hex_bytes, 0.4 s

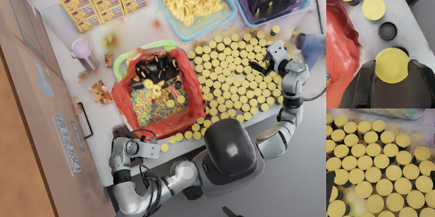R 346 1155 358, -56 62 55, 74 8 67, 82. L -63 1208 16, 38 92 -7, -16 -1 -99, 27. Camera 1325, 0 99 14, 100 0 0

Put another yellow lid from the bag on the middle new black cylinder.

8008008008008008000008267DF90F8618266C3BFA
